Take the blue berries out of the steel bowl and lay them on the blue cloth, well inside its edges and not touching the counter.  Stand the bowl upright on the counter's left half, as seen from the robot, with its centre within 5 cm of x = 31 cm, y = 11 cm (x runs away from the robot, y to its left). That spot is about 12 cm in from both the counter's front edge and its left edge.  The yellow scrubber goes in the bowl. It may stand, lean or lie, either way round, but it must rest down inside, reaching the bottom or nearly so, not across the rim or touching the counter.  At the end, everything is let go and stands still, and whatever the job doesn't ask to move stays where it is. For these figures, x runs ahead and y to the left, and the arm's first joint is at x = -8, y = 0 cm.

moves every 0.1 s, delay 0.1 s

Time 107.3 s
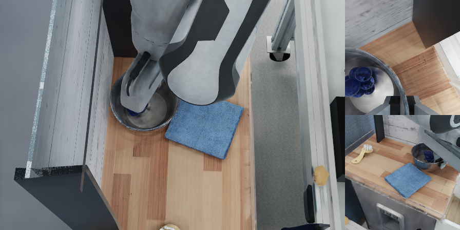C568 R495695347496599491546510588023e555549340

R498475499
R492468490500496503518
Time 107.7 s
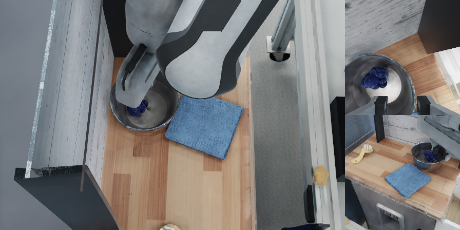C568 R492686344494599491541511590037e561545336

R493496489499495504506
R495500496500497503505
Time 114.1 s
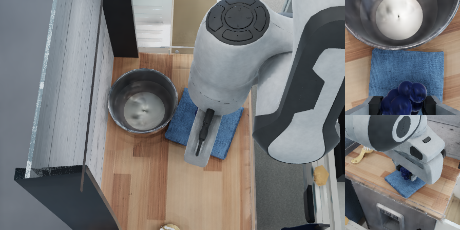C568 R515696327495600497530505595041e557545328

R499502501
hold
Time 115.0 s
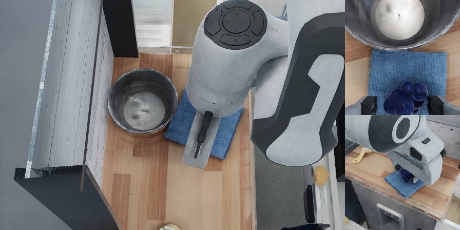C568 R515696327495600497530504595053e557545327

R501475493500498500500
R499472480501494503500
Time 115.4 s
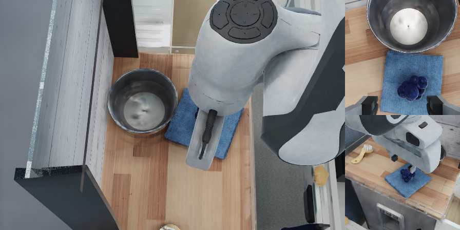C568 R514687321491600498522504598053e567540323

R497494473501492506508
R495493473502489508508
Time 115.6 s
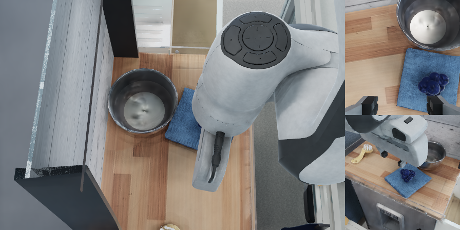C568 R514686316488599498517504598054e567539320

R498496476501492505506
R498499476501493505507
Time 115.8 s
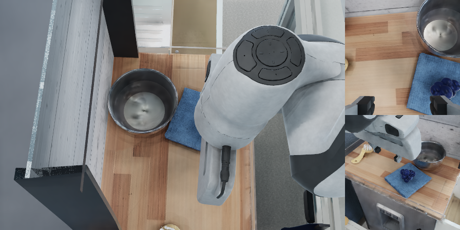C568 R513685310483599497509504599060e568539317

R494499476502489507507
R496500476501492506505
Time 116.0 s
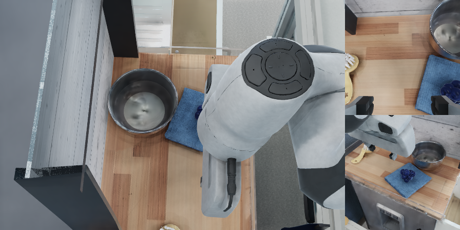C568 R512684306479598497502504600064e567539314

R498502476501493504508
R494501481502492505508
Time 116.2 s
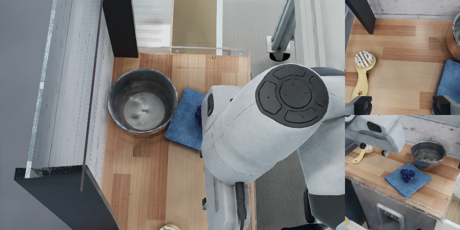C568 R512684299475597496494503600069e566540310

R495502475502492506505
R496506479501495504500
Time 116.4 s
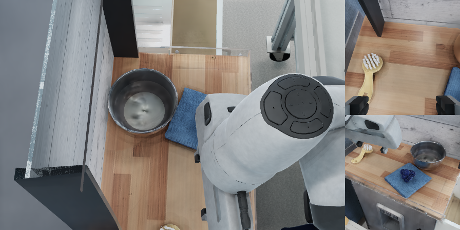C568 R511685293471596495487501599073e565542306

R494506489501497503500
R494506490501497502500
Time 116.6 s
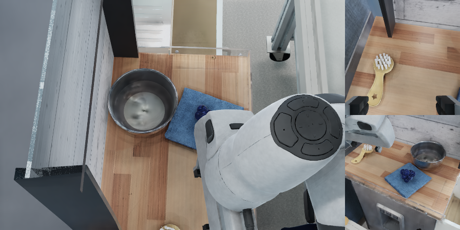C568 R510686291470595495485501599073e563543304

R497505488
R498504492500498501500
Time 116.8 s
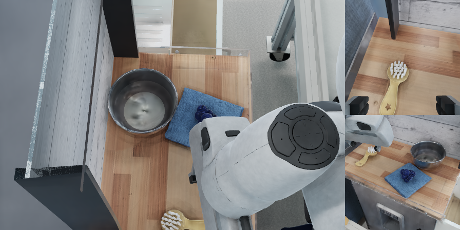C568 R510687288469595495483500599073e561544302

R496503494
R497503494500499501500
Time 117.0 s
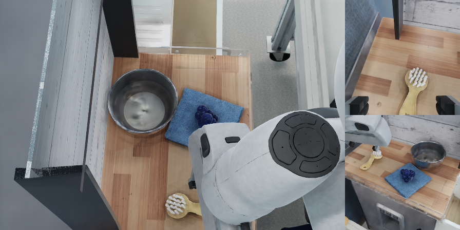C568 R509687287468595494482500598073e560545301

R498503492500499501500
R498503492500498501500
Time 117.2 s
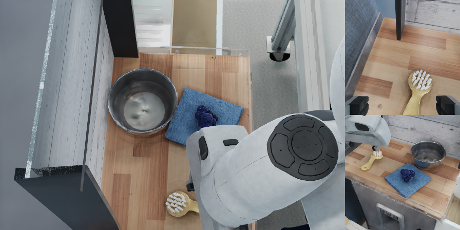C568 R509688286468594494482500598073e560545300

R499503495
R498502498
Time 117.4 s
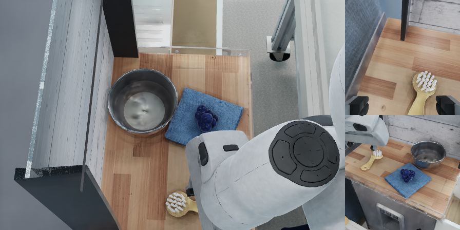C568 R509688285467594494480500598073e559546299

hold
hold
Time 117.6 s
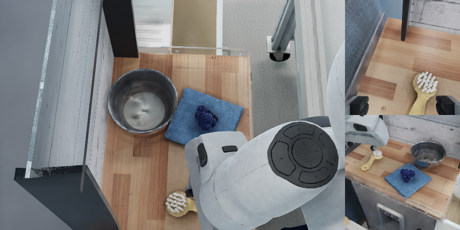C568 R509688285467594494480500598073e559546299

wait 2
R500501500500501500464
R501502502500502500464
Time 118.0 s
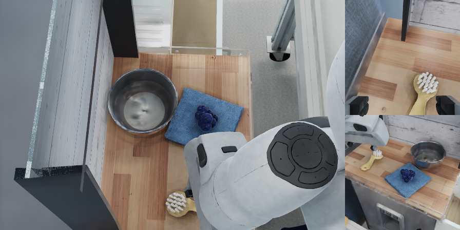C568 R509688285467594494480500598066e559546299

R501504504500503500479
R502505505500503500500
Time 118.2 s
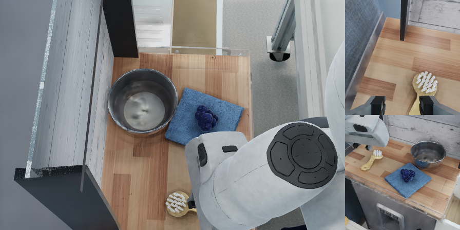C568 R509689285467594494482500598033e558547299

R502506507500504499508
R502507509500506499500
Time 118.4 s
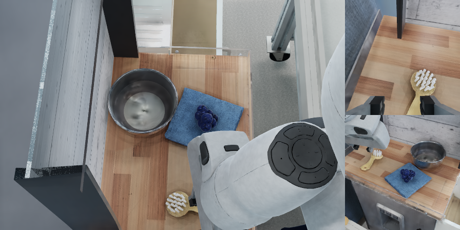C568 R509690286468594495485500599038e557548298

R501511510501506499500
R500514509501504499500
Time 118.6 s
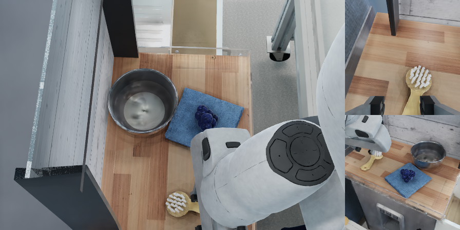C568 R510692289468595497489500599038e555549298

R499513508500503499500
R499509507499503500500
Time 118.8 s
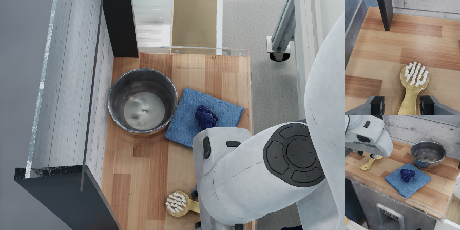C568 R510696290469595498492499600038e552552298

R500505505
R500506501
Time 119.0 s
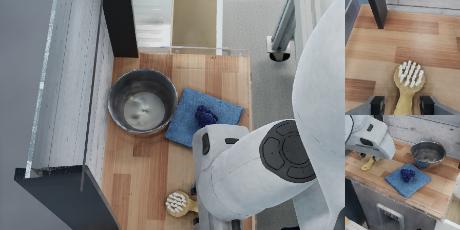C568 R510697292469595498493500600038e550553298

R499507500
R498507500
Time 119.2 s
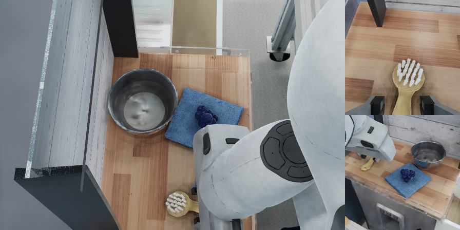C568 R510698292469595498493500600038e549554298

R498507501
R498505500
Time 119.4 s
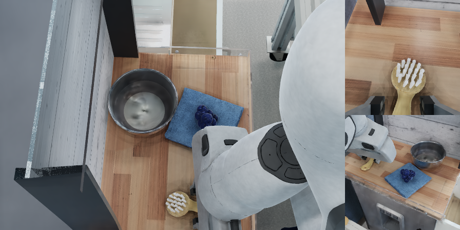C568 R509699292469595498493500600038e547555297

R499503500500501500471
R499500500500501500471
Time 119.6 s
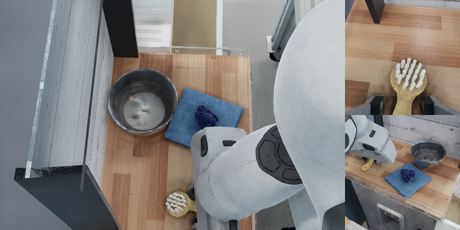C568 R509700292469595498493500600029e546556297

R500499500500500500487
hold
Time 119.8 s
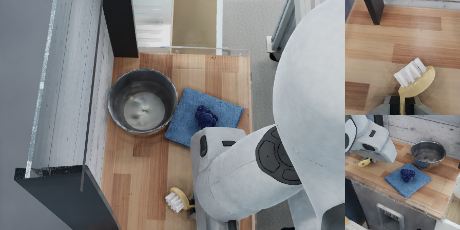C568 R509700292468595498494500600005e546557297

hold
hold
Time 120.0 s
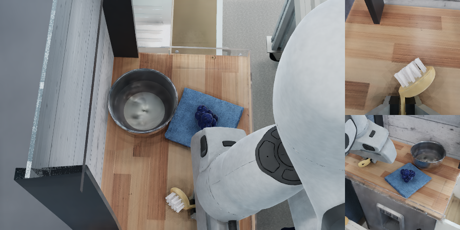C568 R509700292469595498493500600005e546556297

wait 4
R500500501500500500494
R500500500500500500494
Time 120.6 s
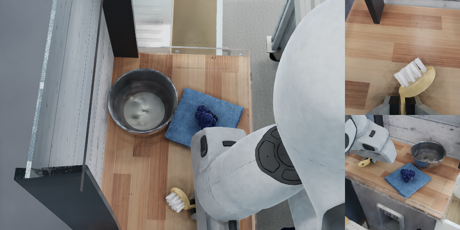C568 R509700292469595498493500600004e546556297

hold
hold
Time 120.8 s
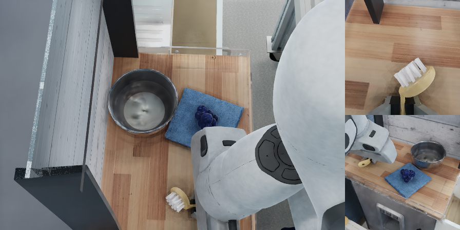C568 R509700292469595498493500600003e547556297

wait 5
R499487503
R497474506
R493464520498505497497
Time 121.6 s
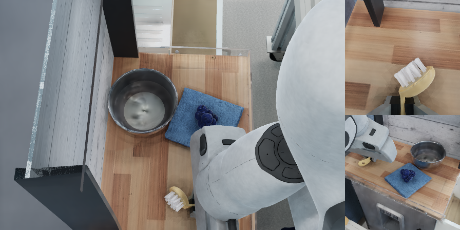C568 R508695293468595498493500600003e551552300

R489465532495510494497
R485476537494510493497
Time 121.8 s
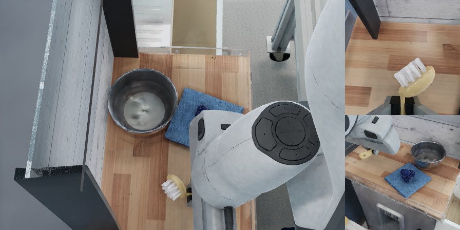C568 R506689297471596498499502600003e557546305

R486486533494508494497
R489493524495508495497
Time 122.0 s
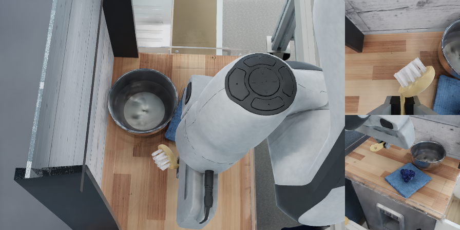C568 R503684305475597496507506600003e562542314

R487493526495509495497
R486492529494509494497
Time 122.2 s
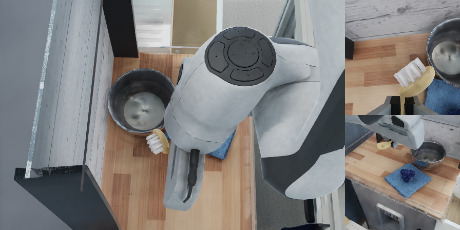C568 R500683311478597494514509599003e564541321

R486494529494508494497
R485497531494509495497e504503532
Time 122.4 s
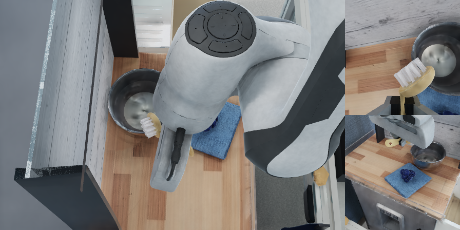C568 R497681318483598492522512597003e566541329

R484499532494508495497
R485502527494507496497
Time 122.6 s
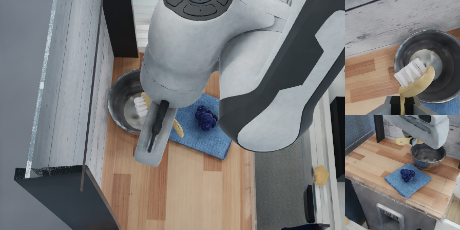C568 R495681324485598490528514595003e566541334

R486507525496505497497
R487513524498502498497
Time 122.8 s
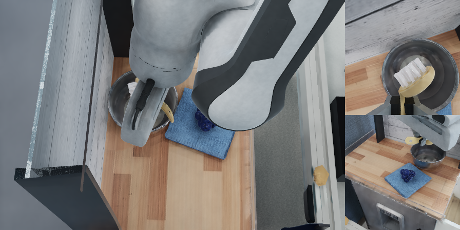C568 R491682331488598487534517593003e565543339

R493511513
R496514505499500499497
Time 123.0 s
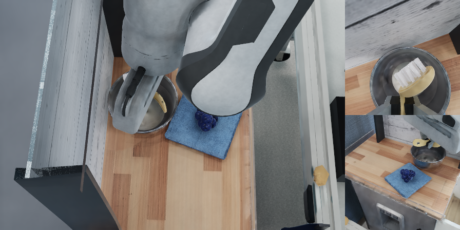C568 R489685335489598486535517592003e563545342

R500517499
R499518499499500499497
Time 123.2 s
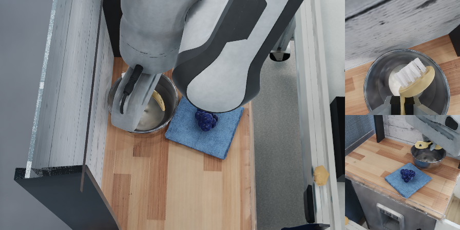C568 R489688334490598486535517592003e560547344

R498515501
R498511501500500499497
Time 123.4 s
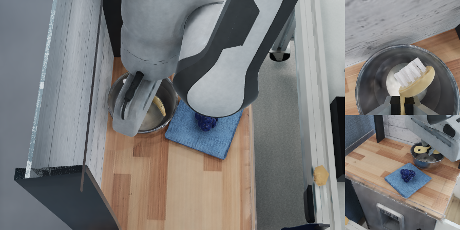C568 R489690335490598485535517592003e558549344

R499510499
R499510498
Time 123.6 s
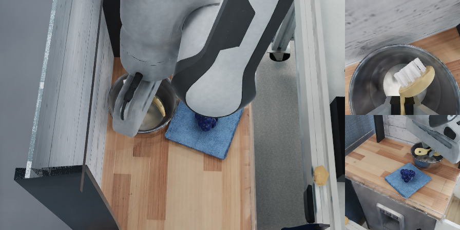C568 R489693334492599485535517592003e556550345

R499507500
R499507500
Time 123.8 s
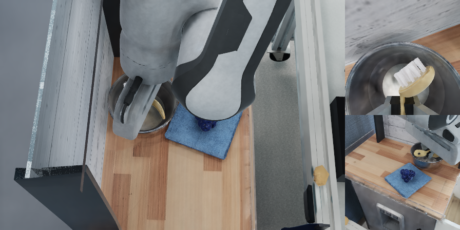C568 R489694335491599485535517592003e555551345

R499507500
R499508500
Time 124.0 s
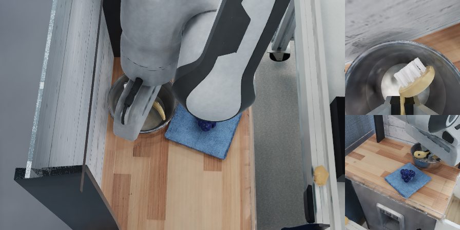C568 R489695334491599485535517592003e554552345

R499507500
R498504500
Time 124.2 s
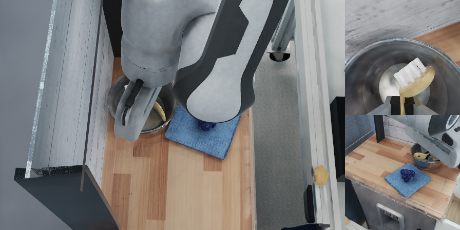C568 R489697335491599485535517592003e553553346

hold
hold
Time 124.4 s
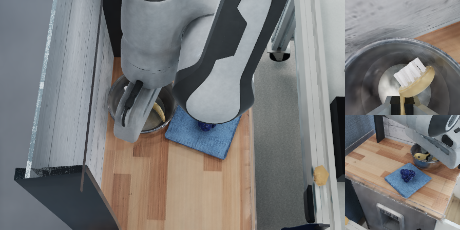C568 R489697335491599485535517592003e553553346

hold
hold
R500500500499500500522
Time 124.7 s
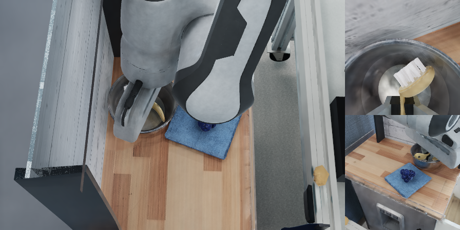C568 R489697335491599485535517592003e553553346

R500500500499500500522
R500499500500500500518
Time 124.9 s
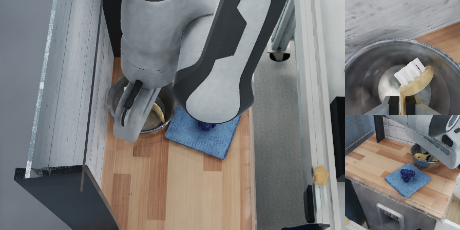C568 R489697335491598485535517592016e553553346

hold
R501489502500503499500
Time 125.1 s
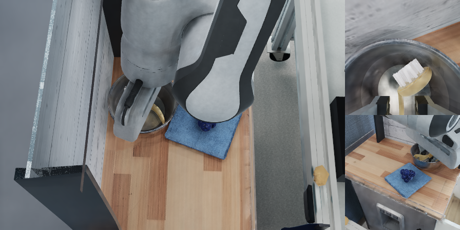C568 R489697335491598485535517592025e553553346

R503478505500506498500
R508474509501510498500
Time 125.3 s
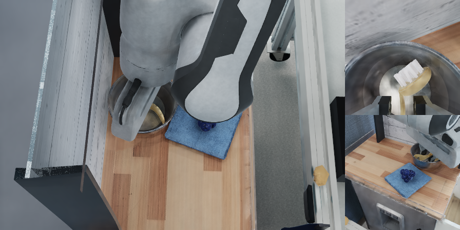C568 R489693336492599485539517590023e556551345

R510478508502514497500
R512485509502515497500
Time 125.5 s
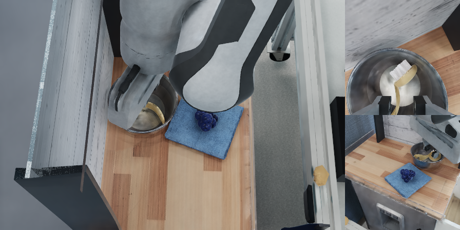C568 R491688338492599488549515586023e560547342

R511486512502514497500
R510491512501510498500
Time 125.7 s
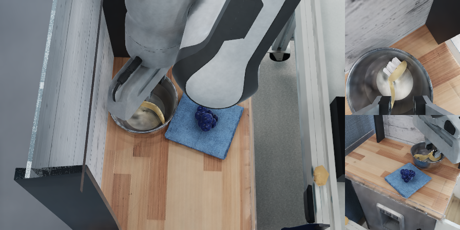C568 R493686341493599490558512580023e563545340

R508497508500506499500
R506500505500504500500
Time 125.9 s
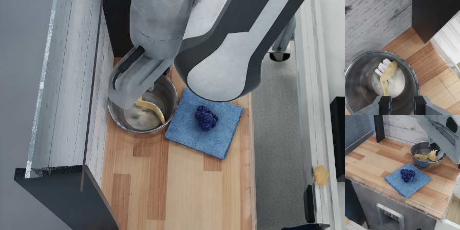C568 R494685343493599490562512578023e564544339

R505499505501504500500
R506499505501504499500
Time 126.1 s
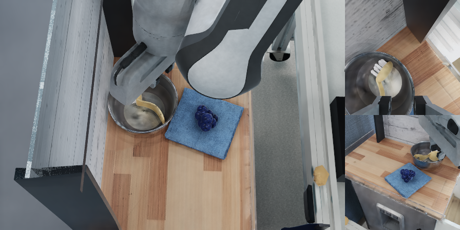C568 R495685344493599491564511576023e564543339

R505498505501503499500
R505499504500503499500
